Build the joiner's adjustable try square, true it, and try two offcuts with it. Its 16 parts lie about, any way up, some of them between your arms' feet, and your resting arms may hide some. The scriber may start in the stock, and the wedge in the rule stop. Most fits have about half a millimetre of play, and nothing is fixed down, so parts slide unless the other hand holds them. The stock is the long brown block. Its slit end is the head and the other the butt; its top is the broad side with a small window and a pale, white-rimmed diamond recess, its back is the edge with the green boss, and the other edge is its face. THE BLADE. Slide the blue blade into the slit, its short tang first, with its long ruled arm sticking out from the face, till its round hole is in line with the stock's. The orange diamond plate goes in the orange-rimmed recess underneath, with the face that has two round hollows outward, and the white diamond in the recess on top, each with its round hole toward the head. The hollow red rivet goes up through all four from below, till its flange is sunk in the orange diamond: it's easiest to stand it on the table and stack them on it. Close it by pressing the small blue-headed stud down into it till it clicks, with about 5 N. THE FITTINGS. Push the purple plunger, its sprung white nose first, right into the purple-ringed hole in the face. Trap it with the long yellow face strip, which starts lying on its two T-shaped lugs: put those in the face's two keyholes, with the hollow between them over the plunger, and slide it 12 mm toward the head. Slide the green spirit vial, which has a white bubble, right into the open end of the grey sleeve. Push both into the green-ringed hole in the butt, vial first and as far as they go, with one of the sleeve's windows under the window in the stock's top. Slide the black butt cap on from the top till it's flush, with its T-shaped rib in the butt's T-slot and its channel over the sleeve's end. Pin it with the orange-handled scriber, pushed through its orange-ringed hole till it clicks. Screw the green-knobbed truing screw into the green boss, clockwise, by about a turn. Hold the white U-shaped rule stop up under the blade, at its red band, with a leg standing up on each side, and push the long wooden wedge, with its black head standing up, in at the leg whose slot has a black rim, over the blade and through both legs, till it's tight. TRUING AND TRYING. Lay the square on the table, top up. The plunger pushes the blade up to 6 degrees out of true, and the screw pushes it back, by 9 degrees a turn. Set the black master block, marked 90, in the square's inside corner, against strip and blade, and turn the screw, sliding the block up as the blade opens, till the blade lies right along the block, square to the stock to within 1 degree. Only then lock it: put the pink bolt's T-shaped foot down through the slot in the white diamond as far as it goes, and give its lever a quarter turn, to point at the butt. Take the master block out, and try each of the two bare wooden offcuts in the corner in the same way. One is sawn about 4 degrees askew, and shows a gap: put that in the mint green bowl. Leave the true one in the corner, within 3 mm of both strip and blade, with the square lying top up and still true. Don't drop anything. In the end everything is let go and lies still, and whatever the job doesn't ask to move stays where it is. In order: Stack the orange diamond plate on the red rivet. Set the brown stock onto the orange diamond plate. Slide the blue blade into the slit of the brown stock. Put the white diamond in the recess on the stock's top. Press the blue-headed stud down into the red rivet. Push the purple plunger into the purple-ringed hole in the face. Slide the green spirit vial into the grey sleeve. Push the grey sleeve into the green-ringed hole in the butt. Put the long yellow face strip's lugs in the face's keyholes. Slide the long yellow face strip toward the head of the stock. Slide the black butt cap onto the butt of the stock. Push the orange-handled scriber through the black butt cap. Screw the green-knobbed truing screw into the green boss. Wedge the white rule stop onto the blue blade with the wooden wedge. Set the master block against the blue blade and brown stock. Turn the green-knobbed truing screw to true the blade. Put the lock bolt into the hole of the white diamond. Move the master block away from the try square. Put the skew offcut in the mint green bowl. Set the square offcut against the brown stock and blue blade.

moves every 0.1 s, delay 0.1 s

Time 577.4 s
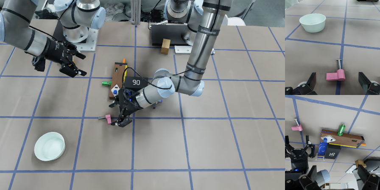C560 R447648370565574513480500598087 L468693332423562485481500598088

L500502499
hold
hold
hold
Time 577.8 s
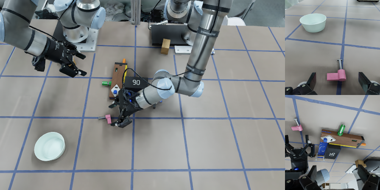C560 R447648370565574513480500598087 L468694332423562485481500598088

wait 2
L501503500500500500472
L501505500500499500472
L501506500500499500472
L500507500
